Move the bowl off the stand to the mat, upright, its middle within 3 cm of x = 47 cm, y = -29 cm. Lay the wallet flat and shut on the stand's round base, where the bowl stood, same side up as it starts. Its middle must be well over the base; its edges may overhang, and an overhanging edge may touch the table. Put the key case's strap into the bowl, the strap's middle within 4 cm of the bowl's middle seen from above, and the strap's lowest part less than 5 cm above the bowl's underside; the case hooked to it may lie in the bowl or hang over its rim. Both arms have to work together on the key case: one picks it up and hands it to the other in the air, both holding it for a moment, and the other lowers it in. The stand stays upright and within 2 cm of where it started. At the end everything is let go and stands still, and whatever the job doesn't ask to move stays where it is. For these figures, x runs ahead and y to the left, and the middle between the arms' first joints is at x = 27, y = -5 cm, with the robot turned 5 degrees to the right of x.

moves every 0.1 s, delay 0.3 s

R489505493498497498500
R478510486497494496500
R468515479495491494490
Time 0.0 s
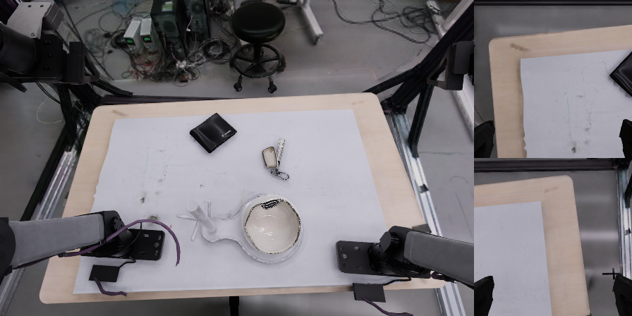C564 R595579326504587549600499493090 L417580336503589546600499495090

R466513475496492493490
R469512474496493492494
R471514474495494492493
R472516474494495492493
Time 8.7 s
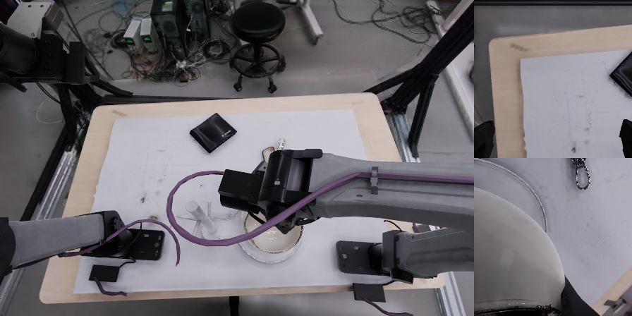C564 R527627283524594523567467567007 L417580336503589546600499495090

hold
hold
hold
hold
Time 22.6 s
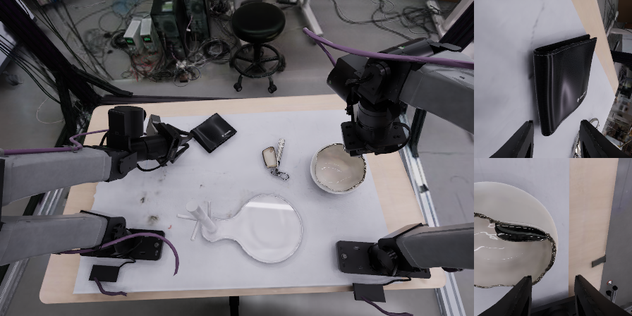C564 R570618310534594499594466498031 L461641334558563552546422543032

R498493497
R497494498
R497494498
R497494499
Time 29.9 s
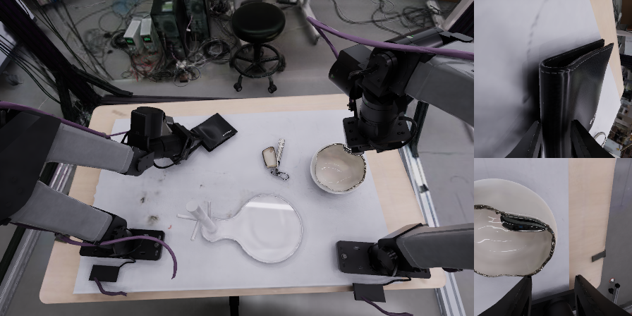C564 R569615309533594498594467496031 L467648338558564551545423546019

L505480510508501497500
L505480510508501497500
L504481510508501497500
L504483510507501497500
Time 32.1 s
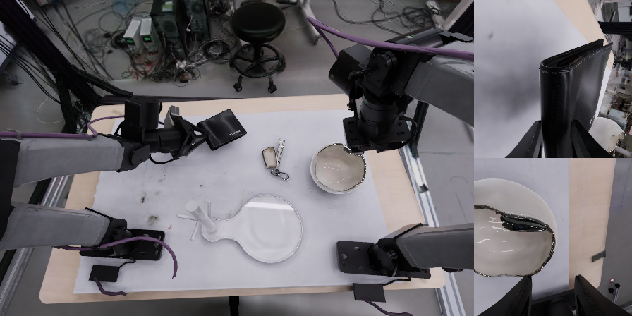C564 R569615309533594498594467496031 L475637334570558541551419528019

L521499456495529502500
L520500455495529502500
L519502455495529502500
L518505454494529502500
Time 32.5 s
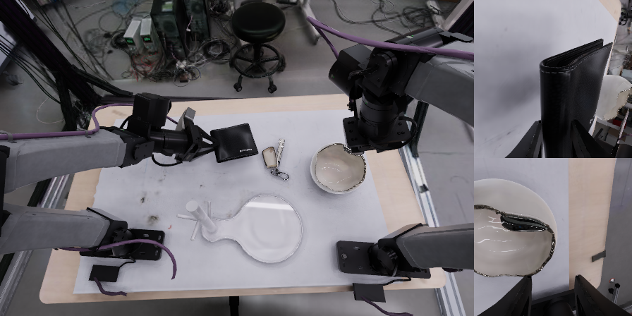C564 R569615309533594498594467496031 L483634325578559520558419512019

L517508454493529503500
L516509454492529503500
L516509454493529503500
L515509454493528503500
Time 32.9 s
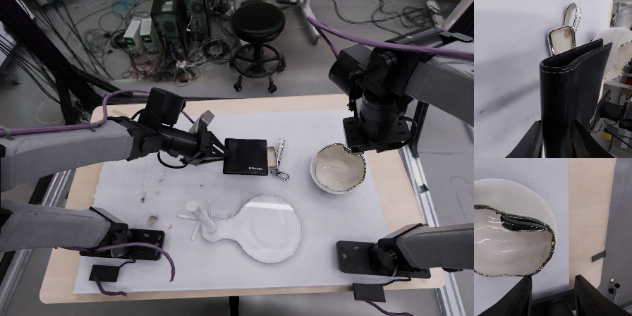C564 R569615309533594498594467496031 L490631315581559499559419494019

L514510453493528504500
L513511454492528504500
L512512455492528504500
L511512455492528504500
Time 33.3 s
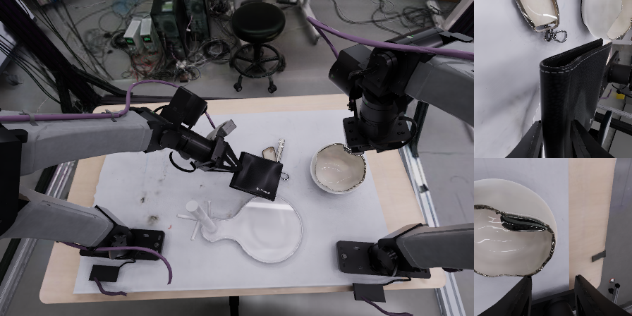C564 R569615309533594498594467496031 L498631305577560476555420477019

L509512454492528504500
L508515454492527505500
L506517457492525505500
L500516465492519506500
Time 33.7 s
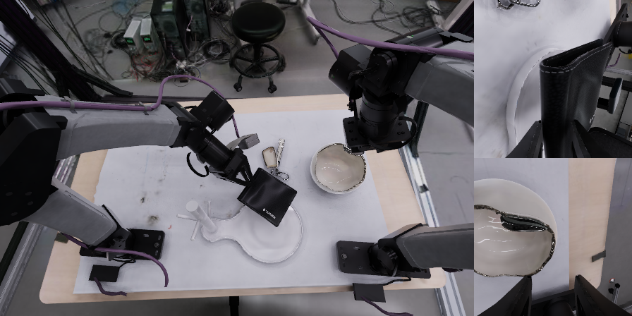C564 R569615309533594498594467496031 L505633296566561457547421461019

L494519474492512506500
L491521480492507506500
L490523483491504506500
L491522483491504506500
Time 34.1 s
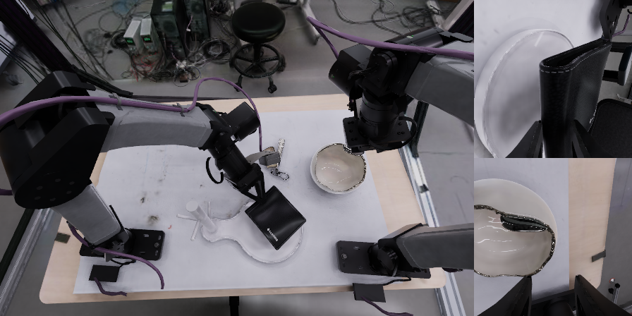C564 R569615309533594498594467496031 L511636287554562443537421450019

L491519484492503505500
L491518484492503505500
L491517485492502505500
L489519484491502506500
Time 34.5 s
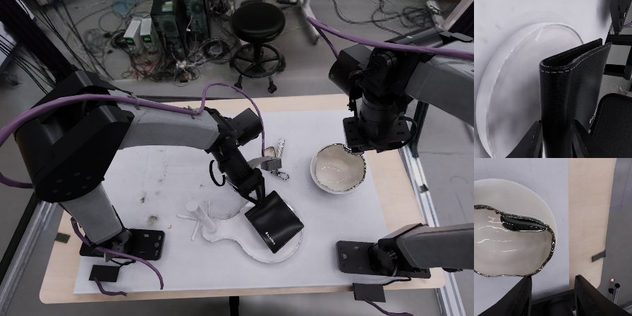C564 R569615309533594498594467496031 L511641286552562441536422449019

L488520484491501506500
L487518483491501506500
L487515483491501507500
L487512483490501507500
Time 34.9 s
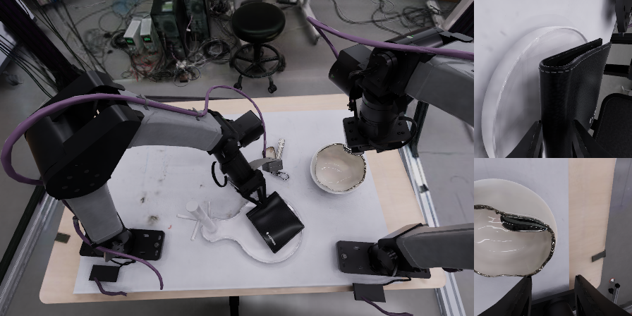C564 R569615309533594498594467496031 L512643287552562441534422448019

L487511483490501507500
L487511483490501507500
L487511483490501507500
L488509485492501506500
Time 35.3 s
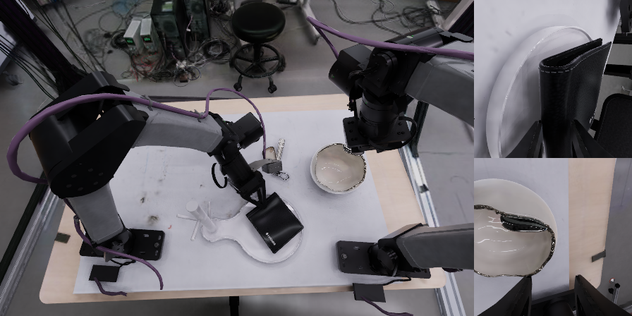C564 R569615309533594498594467496031 L512644286552562441534422448019

L491505489494501505500
L493503493497500504500
L496502496498500503500
L497502498
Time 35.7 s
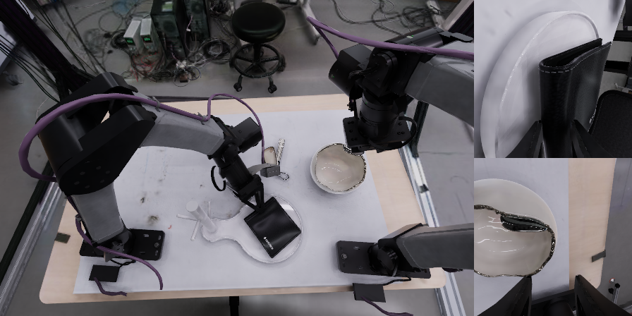C564 R569615309533594498594467496031 L510646284550559437535420452019

hold
hold
hold
hold
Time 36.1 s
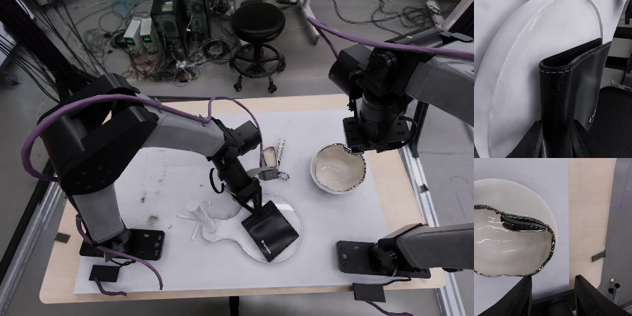C564 R569615309533594498594467496031 L509647282548559435537419454019

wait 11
L501499500501500500514
L502497499
L500493501501500500507
L497493505
L493484514504500501500
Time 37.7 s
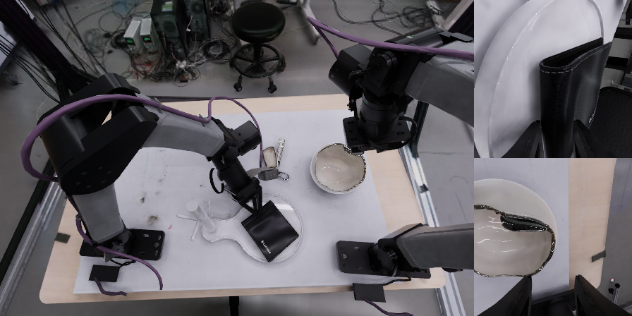C564 R569615309533594498594467496031 L509646282548558435538419456027

L490474523504500500500
L496471534507496503500
L503472539510493507500
L509479538512490511500
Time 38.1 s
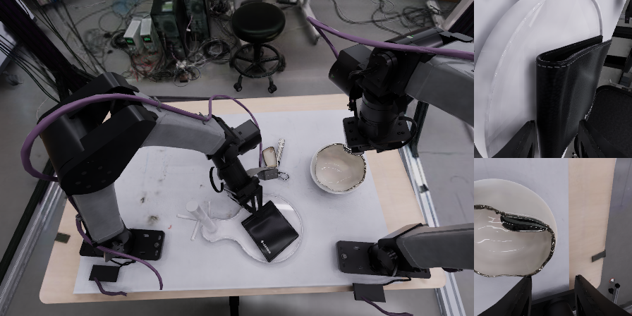C564 R569615309533594498594467496031 L508645283546559434541420456030

L513484538513488515500
L514488539513486517500
L515491541513484519500
L515497539512484520500
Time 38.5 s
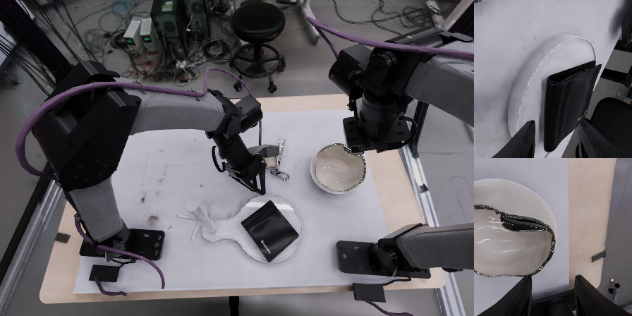C564 R569615309533594498594467496031 L510638296547568444549427453030

L514503537511484521500
L513504537511483522500
L513501539512483521500
L512499540512483521504
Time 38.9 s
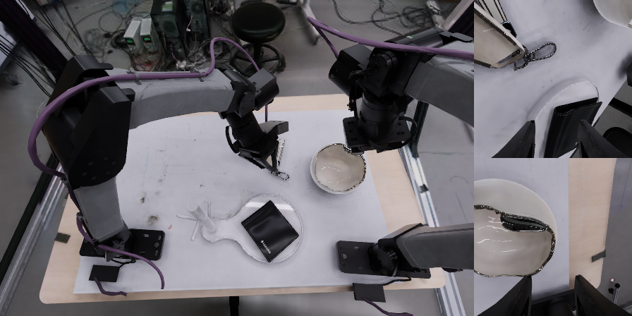C564 R569615309533594498594467496031 L517634309543581461566442452030

L511499538512484521500
L504502526509488517500
L500504520507489516500
L498504517506490515500
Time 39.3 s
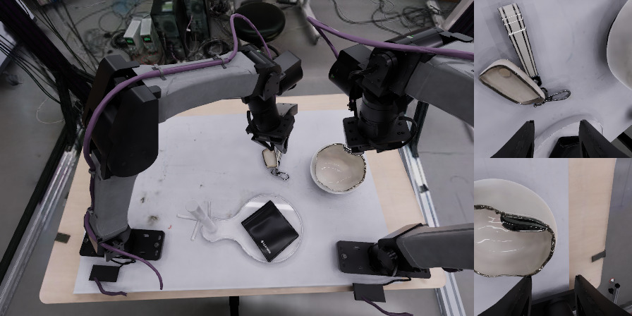C564 R569615309533594498594467496031 L524632322533592477582460458033

L503503520507490513500
L502503517506492511500
L499507510505494510500
L497509507503496509500
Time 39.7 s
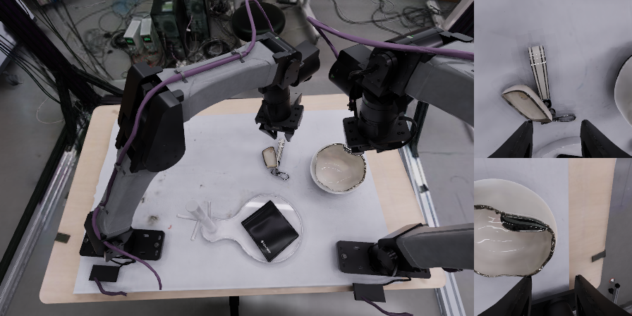C564 R569615309533594498594467496031 L527632330522597487590475465034

L497511505503497507500
L500511506503497506500
L501511506503497505500
L503510507504498504500
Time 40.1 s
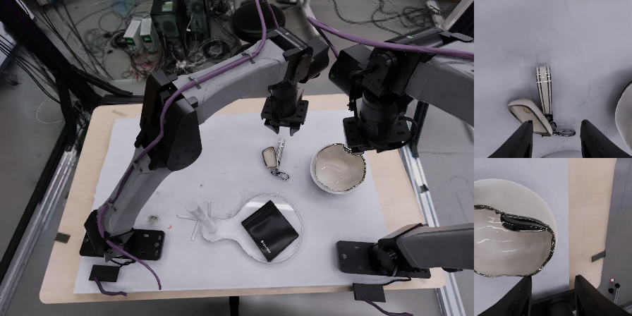C564 R569615309533594498594467496031 L528633334516598491594482470034

L502509506503498504500
L501506504503499503500
L501504503503500502500
L500503501
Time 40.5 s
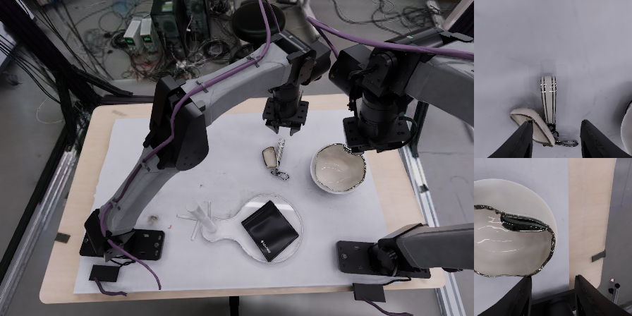C564 R569615309533594498594467496031 L528636335512599493595486472034

L500503500
L500503500
L500503500
L501503500
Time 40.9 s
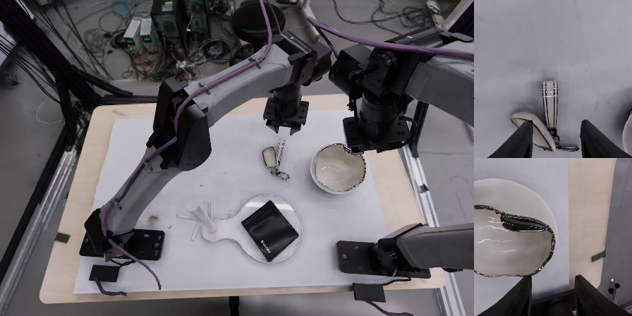C564 R569615309533594498594467496031 L529636336511599494595487473034

hold
hold
hold
hold
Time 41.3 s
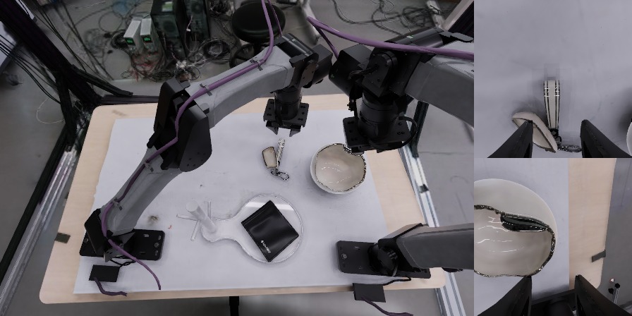C564 R569615309533594498594467496031 L528637336510599495595489472034

hold
hold
L500507495499499500500
L500515490499498500500
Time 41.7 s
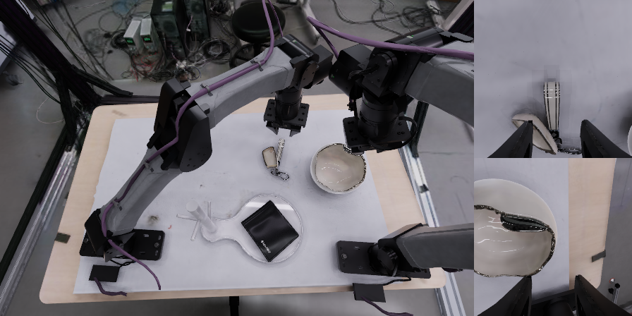C564 R569615309533594498594467496031 L528637336509599495596490472034

L500522487
L506516488502498495500
L512506497505498492500
L515503504505499490500
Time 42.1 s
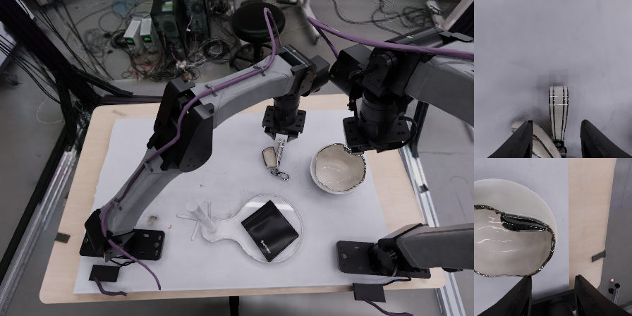C564 R569615309533594498594467496031 L526647332503600491596494474034

L515500508505499491500
L512505507503499493500
L510505505502500495500
L509505505502500495500
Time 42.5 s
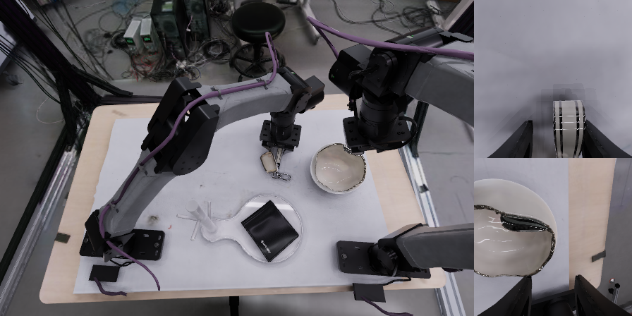C564 R569615309533594498594467496031 L526652330505600492597493475034

L508505504501500496484
L507505503501500496484
L506505503501500497491
L504504501
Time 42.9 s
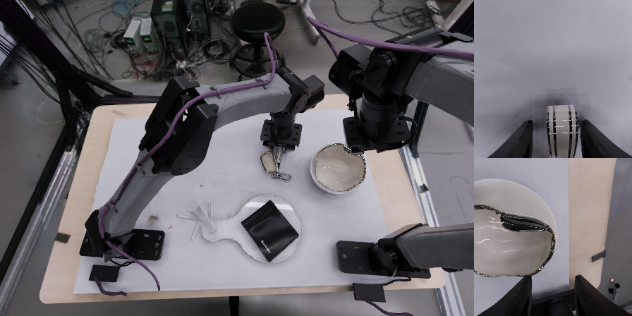C564 R569615309533594498594467496031 L527652330507600494596491475030

L504504501
L504504501
L504504501500500498482
L504504501500500498482
L503504500499501499487
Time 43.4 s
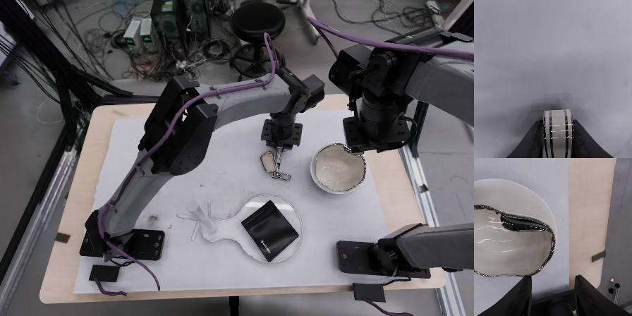C564 R569615309533594498594467496031 L527652331509600495596491475018

L502504500499501499488
L502504500499501499488
L502504500
L502504501
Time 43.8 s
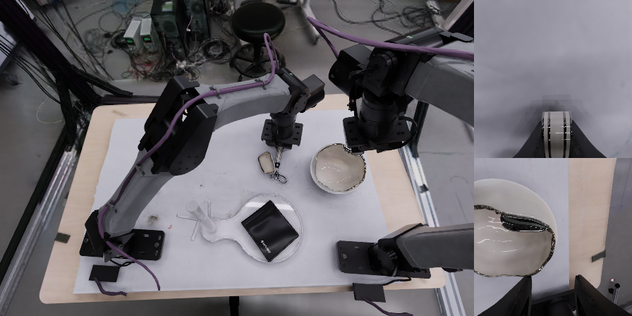C564 R569615309533594498594467496031 L528652331509599496596490475013

L502504501
L502504501
L500495500
L499486500
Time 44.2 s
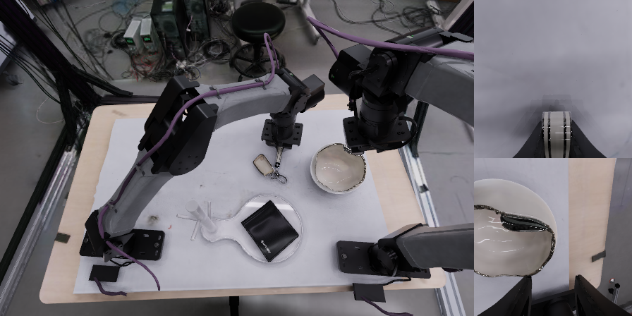C564 R569615309533594498594467496031 L528652331510599496596490475013

L499475500
L499465501
L497469499
L494479497
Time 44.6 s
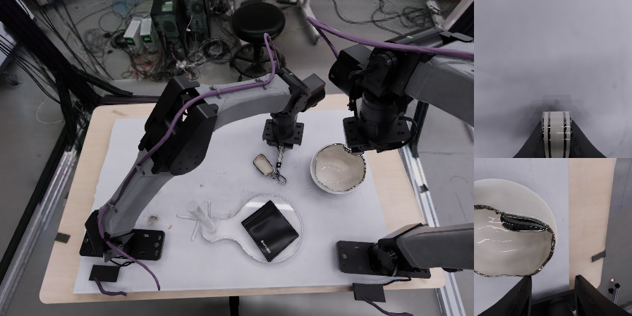C564 R569615309533594498594467496031 L529651332511599496596488475013

L492488496499500503490
L493490497
L494489498
L495489497
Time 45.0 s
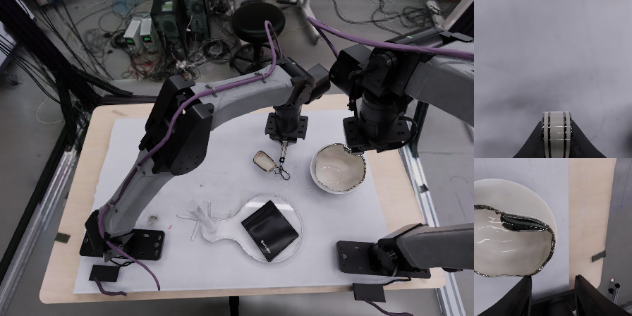C564 R569615309533594498594467496031 L530646332512599496596487475013

L496489498
L499489500
L501489501
L502490502
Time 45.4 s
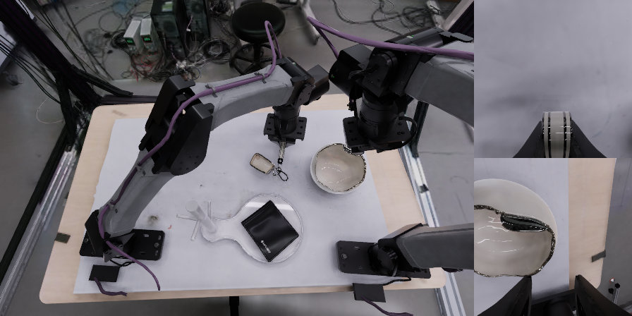C564 R569615309533594498594467496032 L529646331510599495596489475013

L501493502
L501494501
L501494501
L501495501
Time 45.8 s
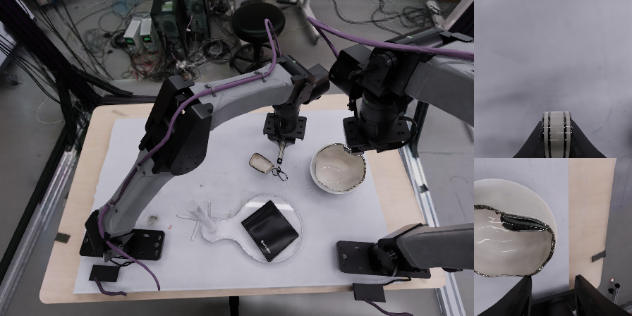C564 R569615309533594498594467496032 L528645331509599494596489475013

L501497501
hold
L500503500
L500503500
L500503500
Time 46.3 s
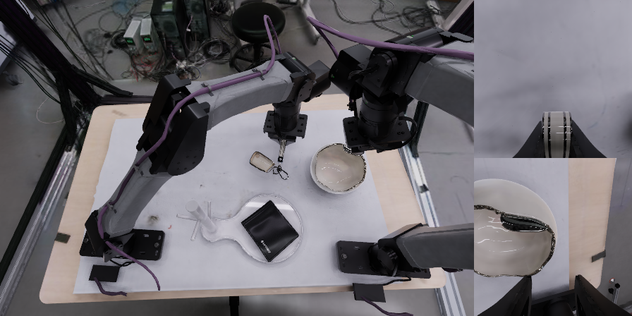C564 R569615309533594498594467496032 L529643331511599496596488475013

L500503500
L500503500
L500502500
L500502500
L500502500
L500502500
R493499498504498504500 L500490500501496496490
R485497496508496507500 L499479500502492492490
R476495494513494512505 L496465500503487486490
R470495493515493515505 L498452504505484481490
R467497493516493517506 L499449506506482477490
R465498495516494518500 L498454510506480476490
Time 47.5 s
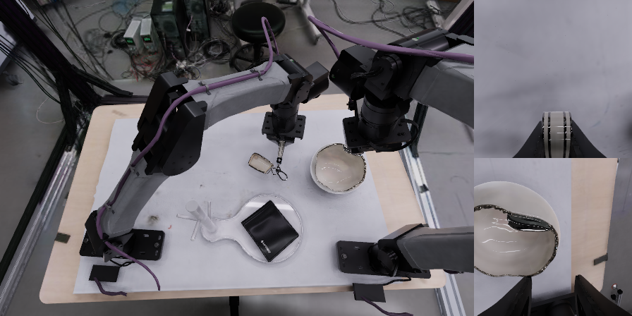C564 R567613309530595504595470498032 L527642330512599496597488477013

R464498496517494519505 L493463511505480476490
R462497498517495519500 L491468511505480476490
R462496499517495519505 L490469511505480475490
R461495500517495520500 L490467512506480475490
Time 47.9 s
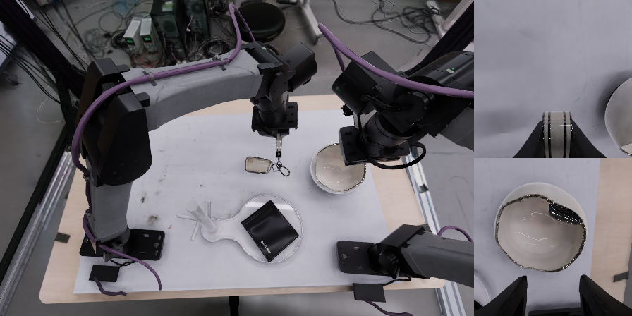C564 R559611305515596523599484504039 L523627329529596506596472491013

R461495500518495520505 L490466513506481474490
R461493500518495520500 L489466514506481474490
R461491502519495520505 L487468514506481474490
R462489504520496520500 L485468514507481474490
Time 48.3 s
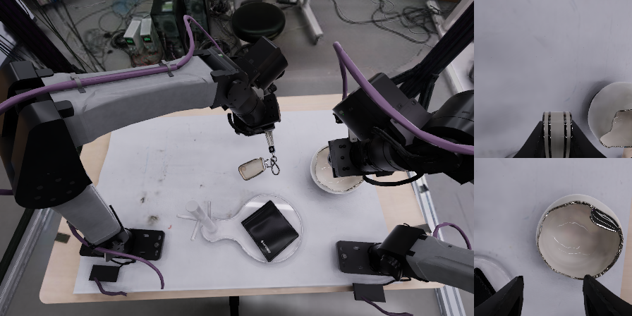C564 R550610302497592539599499512045 L515620330543588518589455507013

R462488504520496521505 L485467514507482474490
R462486504521496521500 L484466514508482474490
R462485505521496522505 L484465515508481473490
R461484506521496522500 L482465515508481474490
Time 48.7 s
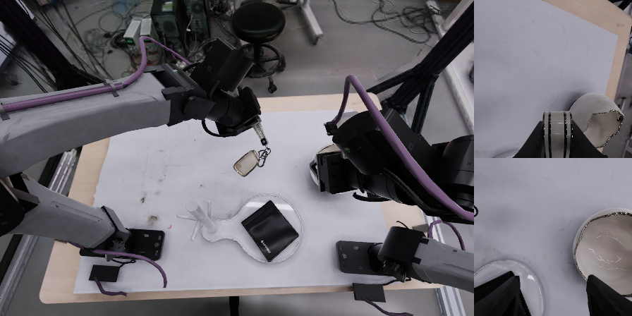C564 R540609299477582552597512523050 L507614331555577532576438519013

R462483508521496523500 L481464516508481474490
R462481508521496524500 L480463516509481474490
R463481510521495524500 L480464515508481475490
R464479510522494525500 L480465514508482476490
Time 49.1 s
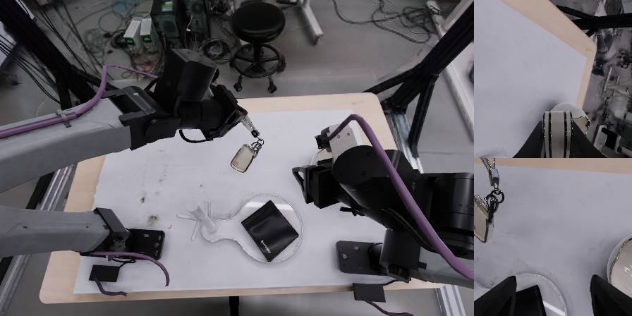C564 R531608297461567563591522534055 L499607331563563546558423527013

R465479512523493525505 L488472514507487482490
R466478513523492525505 L495479512505492487490
R469476514523492525500 L501485510504495492490
R472473513521492524500 L502490508503497494490
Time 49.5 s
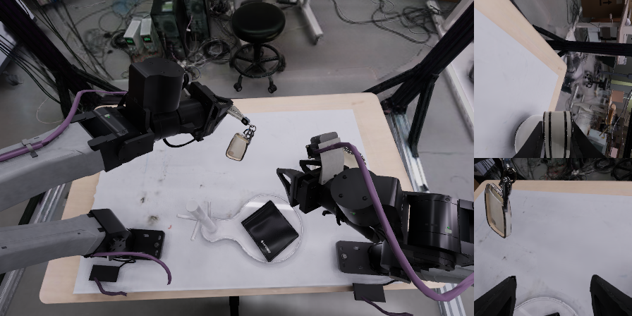C564 R522610298447549569585530544056 L492600333564548560537412531013

R476474511518492522500 L501491507503498495490
R480469506515492520500 L502492507503498495490
R483469504514492519500 L502493506503499496490
R485471503514493518500 L501495504502499497490
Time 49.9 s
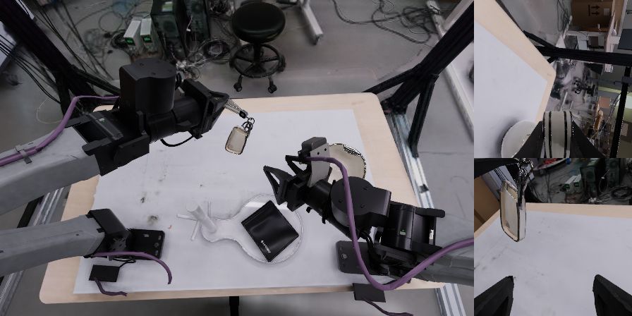C564 R516613302438531572578533553059 L491597334563544564531410531013

R487479504513493515500 L501498503
R489481503512493514500
R490477502512494515500 L500503501
R492475499510494514500 L500503500
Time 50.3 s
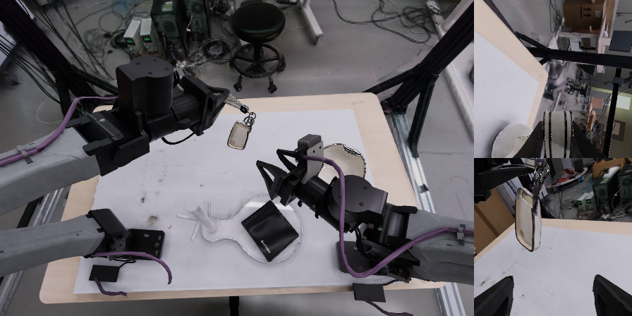C564 R512612305433518572573535559059 L491595336564539566527408529013

R494476497509495512500 L499503500
R497477496507496510500 L500501499
R498483496505497507500
R499489496504497505500
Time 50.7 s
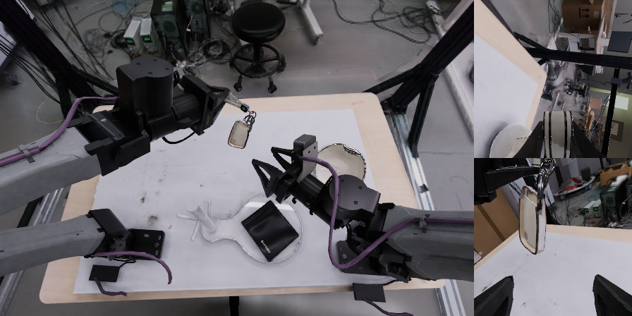C564 R510612307430510571569536563059 L491595336564539566526408529013

R499490497504497504500
R499491497503498504500
R500493499502499503500
R500496499
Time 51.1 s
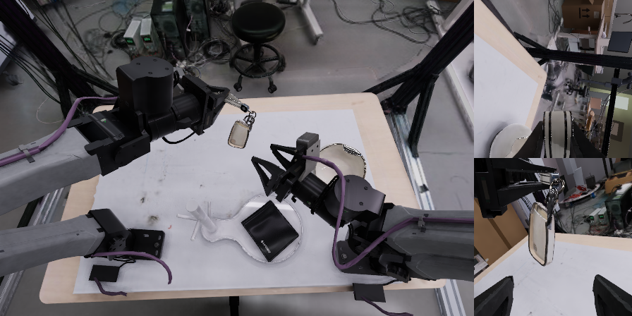C564 R509609306429505570566537565059 L491595336564539566526408529013

hold
hold
hold
hold
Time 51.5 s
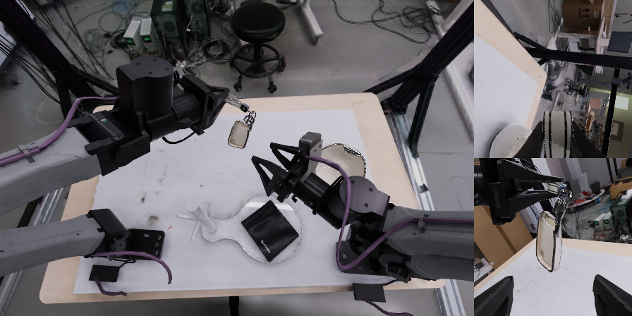C564 R509606306428501569564538567059 L491595336564539566526408529013

hold
hold
hold
hold
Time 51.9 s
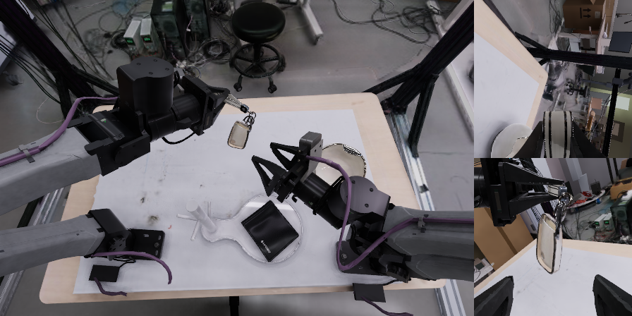C564 R509606306427500569564538567059 L491596336564539566527408529013

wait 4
R494503505501494501500
R489504511503488502500
R481502516505482505496
R474489514508478509500
R472474506510479512500
R473466502511483513500
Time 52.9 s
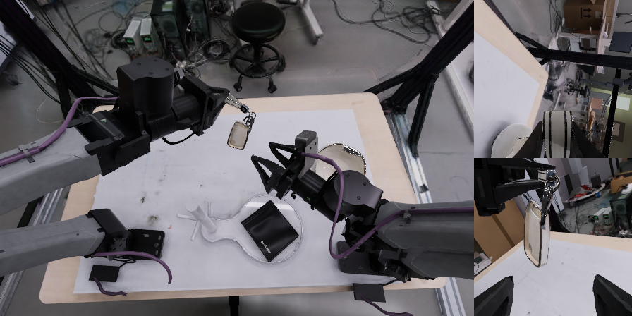C564 R509613309426506567564537568059 L491596336564540566527408529013

R476468500509488511500
R480477503507492508500
R485483505505495506500
R488486505503497504500
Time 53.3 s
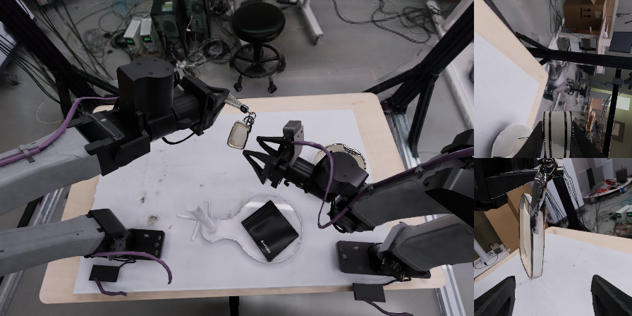C564 R503613313416500555551538577056 L491596336564540566527408529013

R489487506503498504500
R489488507502499503500
R489492506
R489494506
